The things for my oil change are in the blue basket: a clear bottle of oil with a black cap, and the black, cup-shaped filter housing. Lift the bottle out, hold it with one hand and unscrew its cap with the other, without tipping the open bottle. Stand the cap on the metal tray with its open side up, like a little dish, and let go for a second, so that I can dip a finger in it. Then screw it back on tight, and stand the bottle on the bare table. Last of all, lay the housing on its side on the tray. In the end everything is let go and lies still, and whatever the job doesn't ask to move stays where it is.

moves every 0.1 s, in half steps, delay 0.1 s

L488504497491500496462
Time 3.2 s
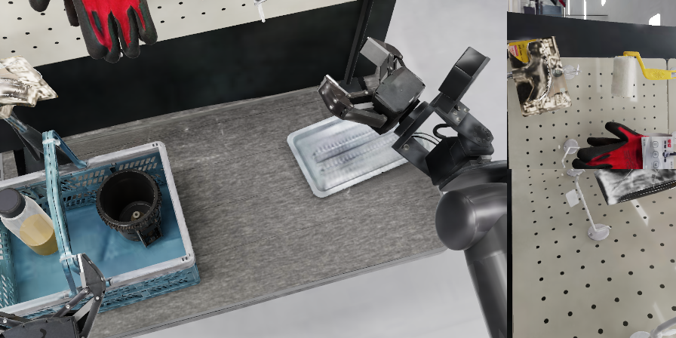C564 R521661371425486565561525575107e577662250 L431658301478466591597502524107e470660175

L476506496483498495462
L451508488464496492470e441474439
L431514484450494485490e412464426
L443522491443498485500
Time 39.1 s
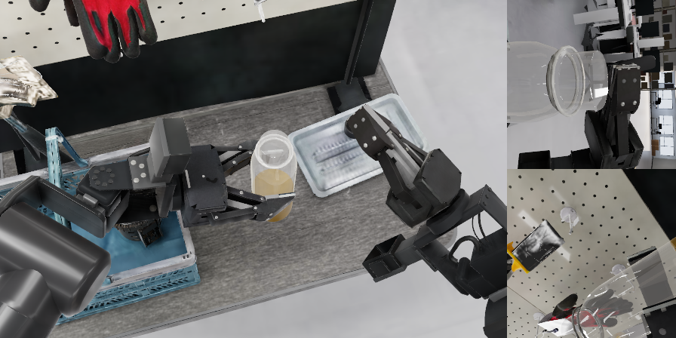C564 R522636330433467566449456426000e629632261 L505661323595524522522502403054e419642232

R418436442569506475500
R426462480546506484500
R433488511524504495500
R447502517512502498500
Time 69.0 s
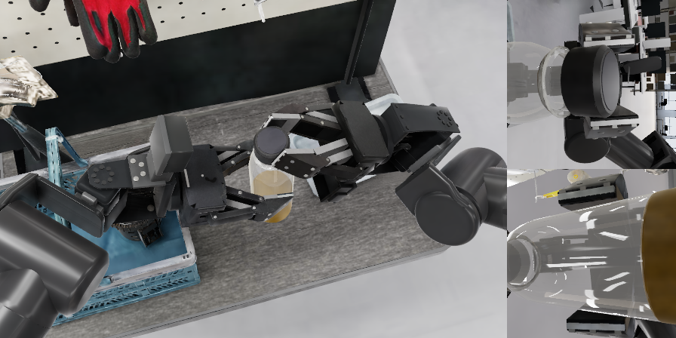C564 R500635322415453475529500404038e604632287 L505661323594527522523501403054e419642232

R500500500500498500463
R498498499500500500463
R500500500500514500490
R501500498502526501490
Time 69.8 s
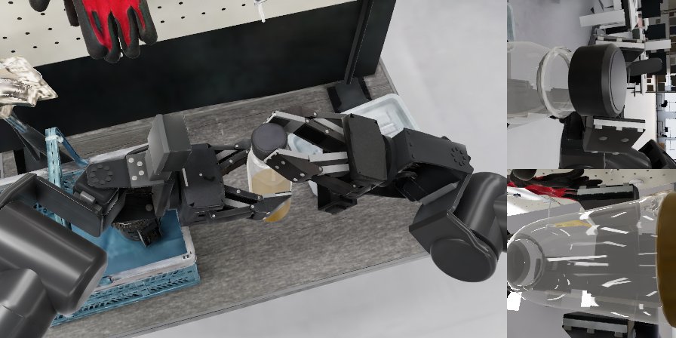C564 R499634322412453500499501400038e610632282 L504661323594527523523501403054e418642232

R509508495497538501490
R506506496497532501490
R505502498498516499490
R503502497
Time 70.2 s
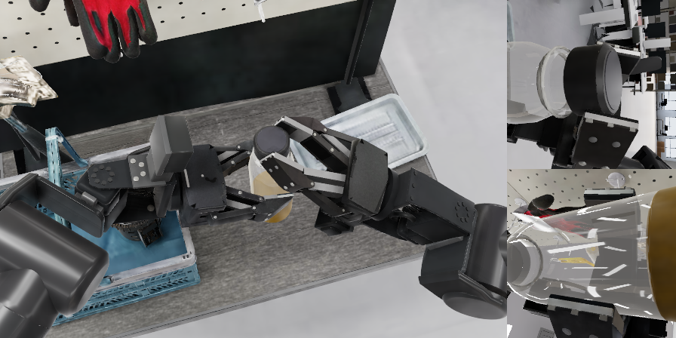C564 R500635322415453523473500404038e613634278 L505661323594527522523501403054e419642232

hold
hold
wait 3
R502502501500500500519
R502500501500500500519
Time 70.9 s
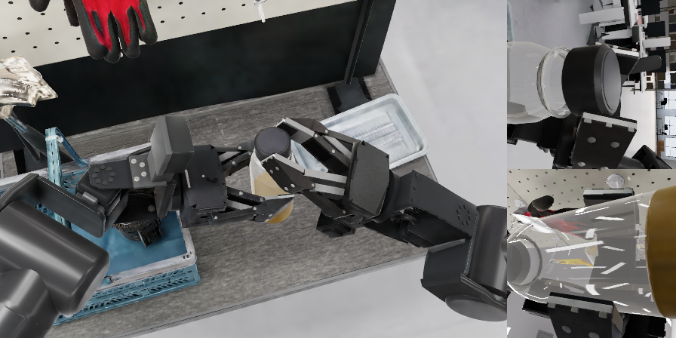C564 R500635321415454524473500404039e614634278 L505661323594527522523501403054e419642232

R500500500500500500516
R500500500500500500505
hold
hold
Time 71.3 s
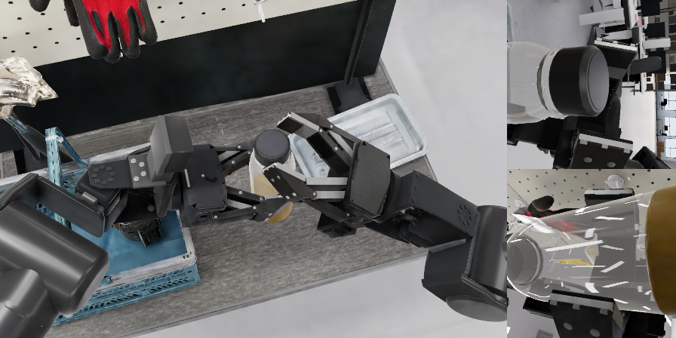C564 R500635321415454524473500404056e614634278 L505661323594527522523501403054e419642232

hold
R499500502499492502500
R497500501499482502500
R494500504502462501500
R492496503502444501500
R491494507503448499500
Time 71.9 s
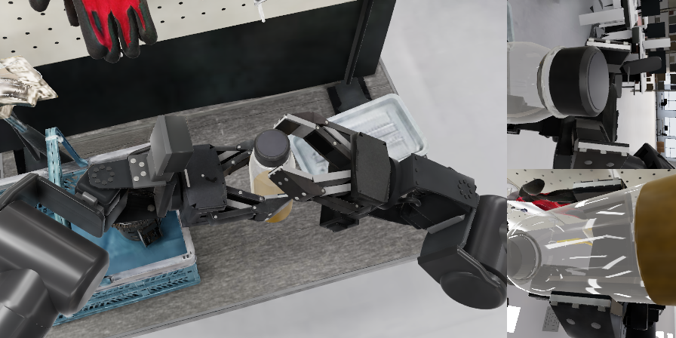C564 R500636321412453505495499400056e611633281 L505661323594527522523501403054e419642232

R491492507503454499500
R493494506502470501500
R492492508502484501500
R495496502500492500500
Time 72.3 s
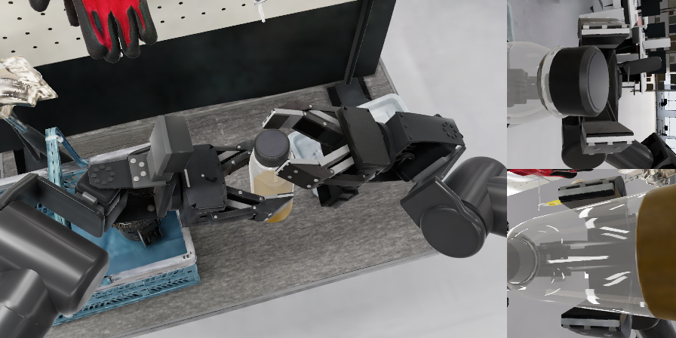C564 R500636322414453479524499403056e606631286 L505661323594527522523501403054e419642232

R497496503
R497498503
R497498501
R497496501
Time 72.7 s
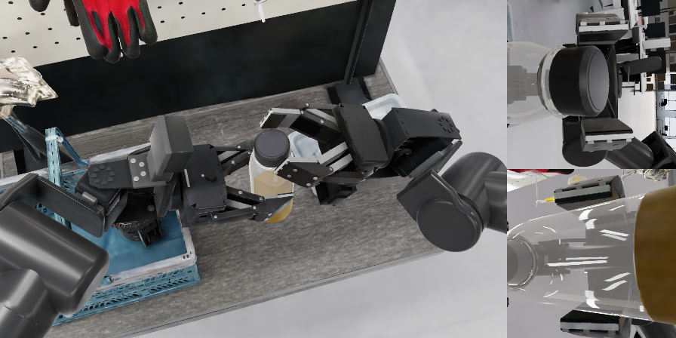C564 R499636322414453478526499403056e605631287 L505661323594527522523501403054e419642232

R497496501
hold
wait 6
R500500500500500500460
R500500500500500500460
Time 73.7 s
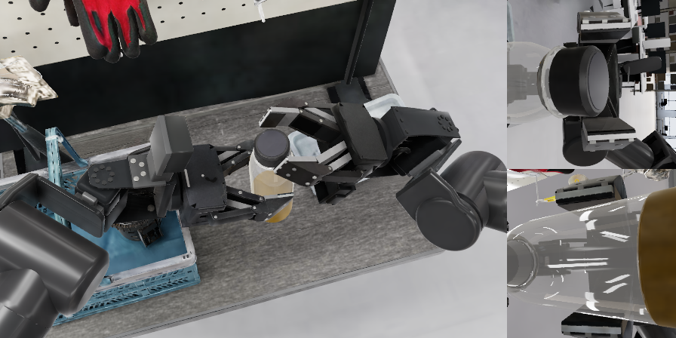C564 R499635322415453477526500403050e605631287 L505661323594527522523501403054e419642232

R500500500500500500460
R500500500500500500463
R500500500500500500463
R500500500500500500463
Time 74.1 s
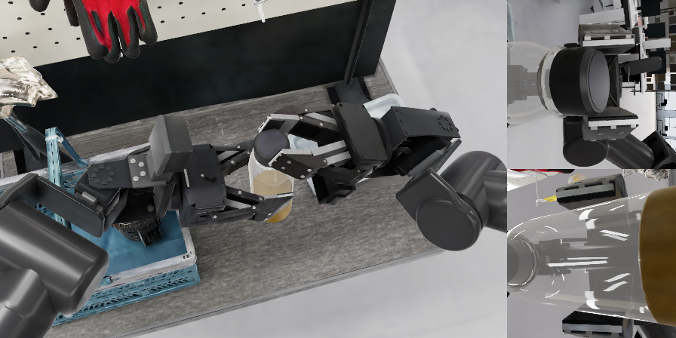C564 R499635322415453477526500403038e605631287 L505661323594527522523501403054e419642232

R500502500
R500504500
R500504500500510500490
R502504501500520500490
R504508500500532500490
R505510498498542499490 L503500497
R506510496496546498490 L503498497
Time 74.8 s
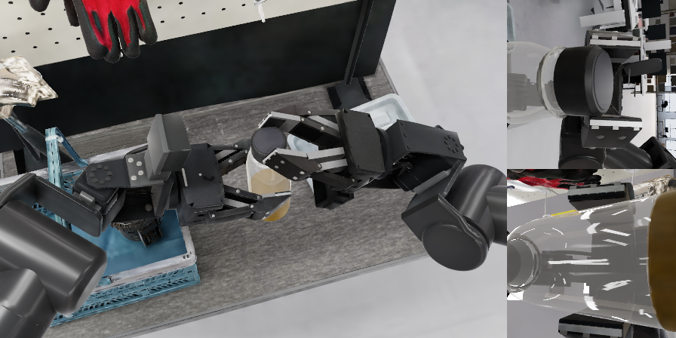C564 R498635322412453493507501400038e608632284 L504661323594527523524501403054e418642232

R510508498498546499490
R507506499497544501490 L502500501500494500490
R507506499497542501490 L501500503500484500490
R506506496498534499490 L499498502500470500490
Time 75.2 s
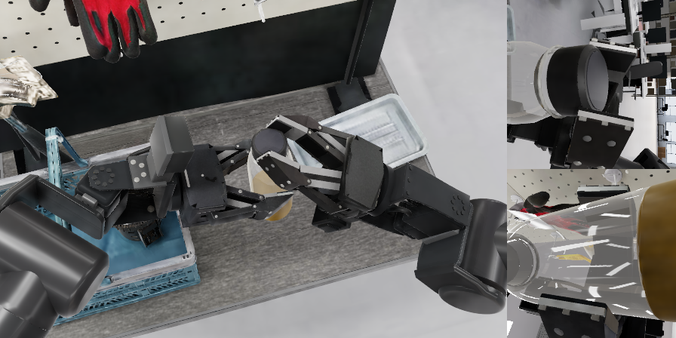C564 R499635322415453523473501404038e612634280 L505662324593527526527501404054e418642230

R503504497498528499490 L496498505500458500490
R502504496499522502490 L494498504501450498490
R502504496497518501490 L494498504501446498490
R502504496497516501490 L492500503500446500490
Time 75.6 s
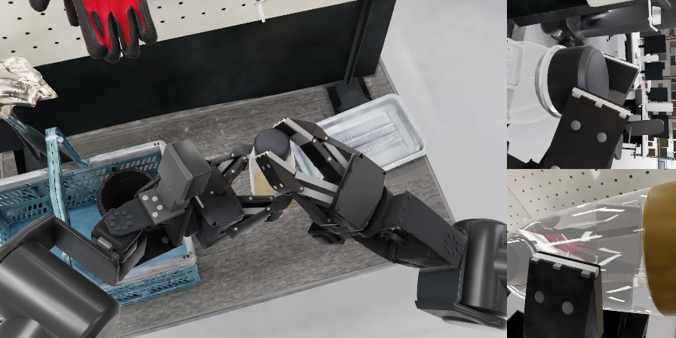C564 R499635322421453540454501411038e613636276 L504662325579527555557501418054e418646222

R502502496500512500490 L492498503500446500490
R501504498498508499490 L493498501501452498490
R502504496 L495498502501458498490
R503504499 L495500502500470500490e543528481
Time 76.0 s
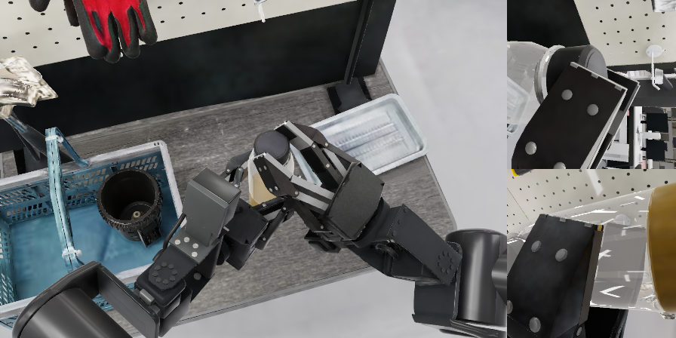C564 R499635322425453546448501415038e613637275 L503662326553527580583502444054e423652214

L497498501500482500490e531520487
L497498501501490498490
hold
L497498503
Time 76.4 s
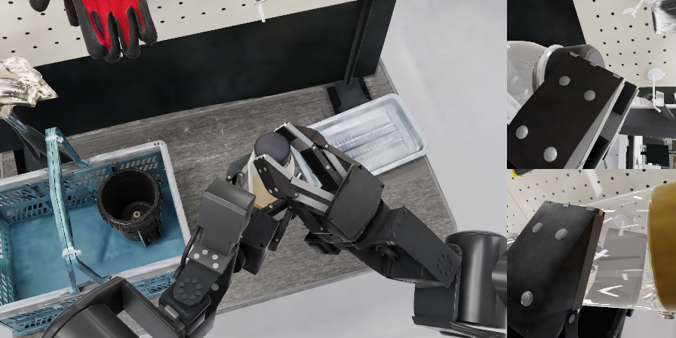C564 R499636321425453546448500415038e613638275 L503662326544527586589501454054e429655211

L497498503
L497498503
L497498503
L497498503
L497498503
L497498503
L497498503
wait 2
R500498500500500500506
R500496500
R500494500
R500492500
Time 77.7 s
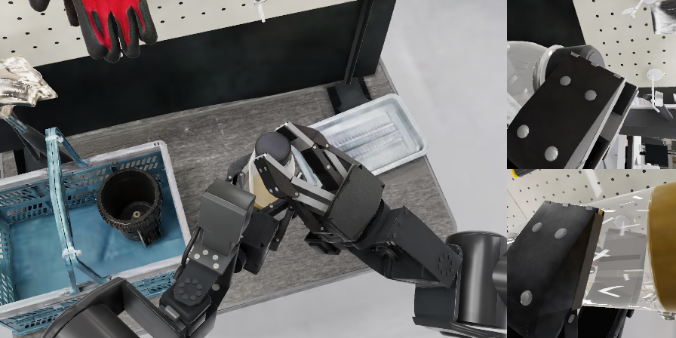C564 R499635322425453547447500415039e613637275 L503662326544527586589501454054e429656211

R500492500
R500494500
R500494500
R500494500
R500494500
R500494500
R500494500
R500496500
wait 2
R500498500502500501522
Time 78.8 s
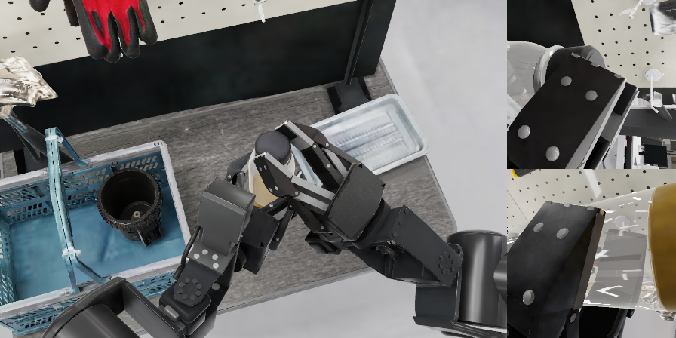C564 R499635322425454547447500415039e613637275 L503661326544526586589501454054e429656211

R500498500502500501522
R498498499500500500515 L506504496
R497498497 L509504493
R497500497 L509502495
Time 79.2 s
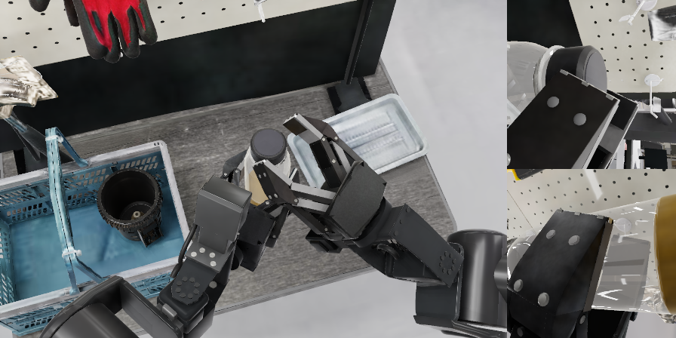C564 R500635322425453547447500415059e614637275 L501661327542526587590502456054e429656211

R497500497 L507502494
R497500497 L507504494
R506504492 L509502495
R514506486 L509502495
R540514478488494504500 L509502495
R559520473474488506500 L509502495
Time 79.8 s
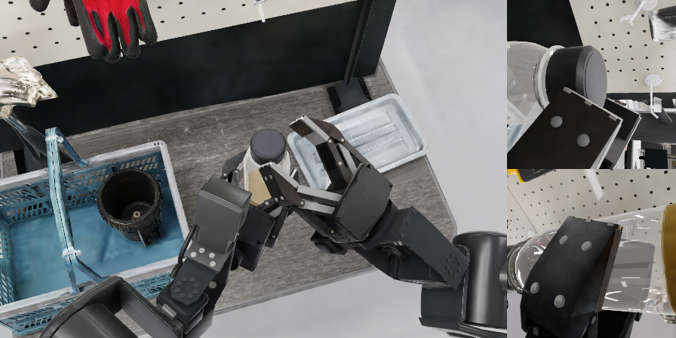C564 R503634321426453548447498415059e616636274 L501661327542526587590502456054e429656211

R560524491448480511500 L509502495
R534514501457484510500 L509502495
R529504503456482512500 L506502496
R523502507460484512500 L503500497
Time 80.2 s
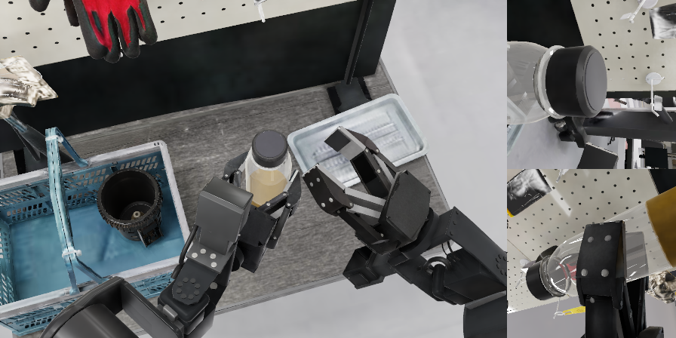C564 R513638321424463553458467416059e625629271 L502661327543526586589502455054e429656211

R529502508455482509500 L507516503498498499490
R521504507459482511500 L507516503
R531498509456482512500 L510524502498496499490
R524504506460484512500 L506514502
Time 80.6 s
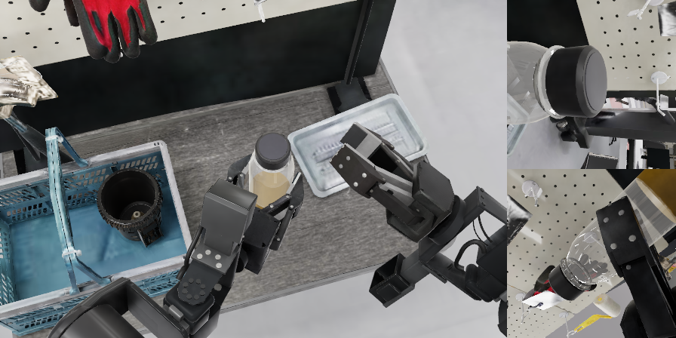C564 R519640324420475554472436428059e632620269 L503664327542527587590501456054e430656211

R526494506447486517500 L519554506497494501490
R523504512424482522500 L526586515497486501490
R517488507452488517500 L524570504494492500490
R505486504449496518500 L524570504496494498490
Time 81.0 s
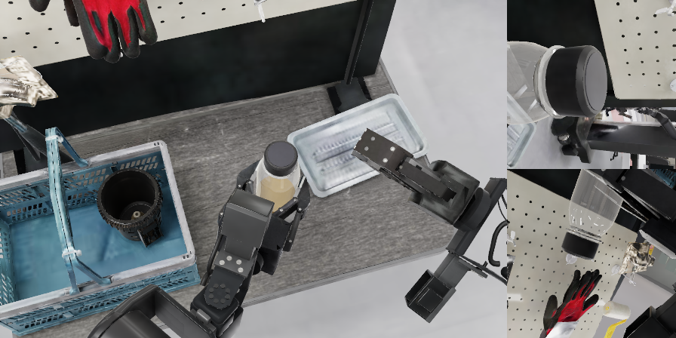C564 R524642327417489554487409461059e638608267 L505675329536528589593502462054e437659211

R494504498416496524500 L522590516500488500490
R484496496411500526500 L526622506496490500490
R480496496414504525500 L519618501496494500490
R474498489411504526500 L509610499
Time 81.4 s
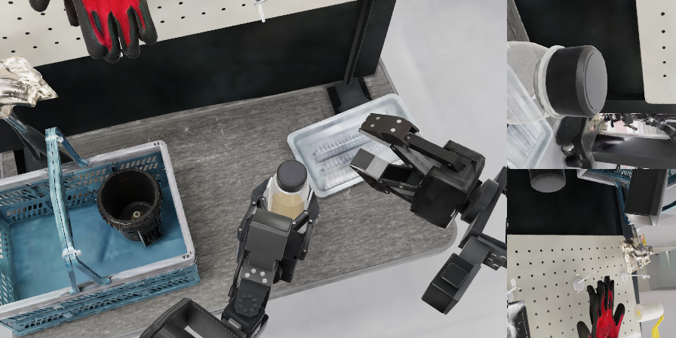C564 R523645327417510556504403523059e641602266 L509693332530528591595501469054e445662211

R474498494411506526500 L505600498
R460502492412508524500 L503568499
R447508491410508519500 L503538499
R412520487420512510500 L504510502
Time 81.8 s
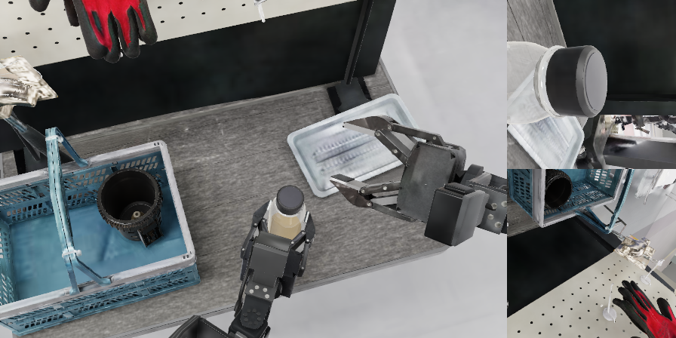C564 R518648324417534545521444580059e638603270 L509711331529530591595501469054e451663213

R384528486433514500500e407598583 L504506502e489496515
R363528475448510495500e374610588 L504502502e486494518
R361532479457510493500
R362542482466506492500
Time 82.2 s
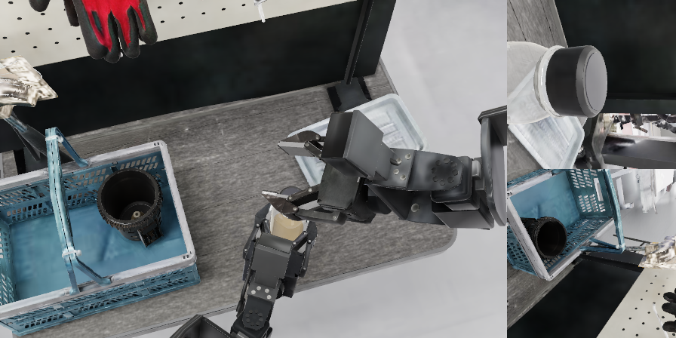C564 R497658321424556533532487594059e620618284 L510711331529529591595501469054e451663215

R368546490477504493500
R377562488485500489500
R382570487490498487500
R399562493496498490500 Le486494512
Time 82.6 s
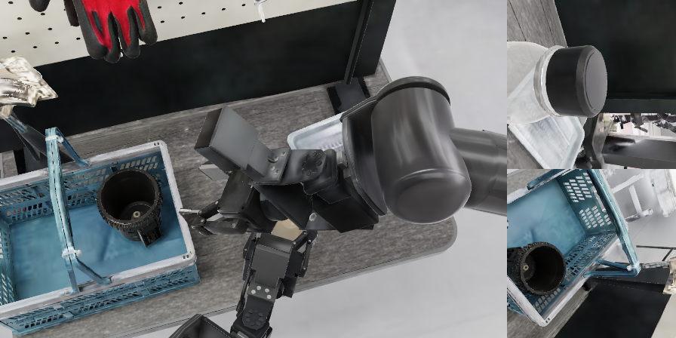C564 R473670320430567525534500594059e592630293 L510711331529529591595501469054e450662215

R414552492498498490500 Le486494514
R442536493499500493500e431514495
R460520492e455510494
R481510494
